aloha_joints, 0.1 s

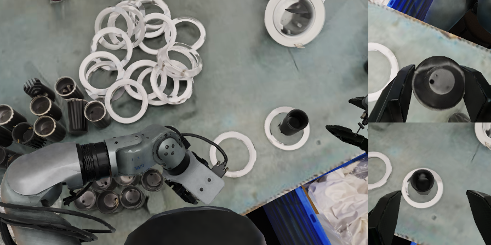R joints 10 -79 -29 -4 46 33 59, 256 -297 180, 54 44 -72, 62 -78 -1, 66. L joints -90 44 -90 -15 -35 16 -56, 152 -23 98, -45 -40 -80, -68 74 1, 45. Camera 115 16 738, 27 -3 -96, -10 -99 0
[-1.579, 0.772, -1.578, -0.263, -0.614, 0.284, -0.980, 0.54, 0.167, -1.372, -0.504, -0.067, 0.805, 0.574, 1.021, 0.80]

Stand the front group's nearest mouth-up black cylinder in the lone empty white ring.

[-1.585, 0.720, -1.563, -0.192, -0.624, 0.290, -0.995, 0.00, 0.167, -1.372, -0.504, -0.067, 0.805, 0.574, 1.021, 0.81]
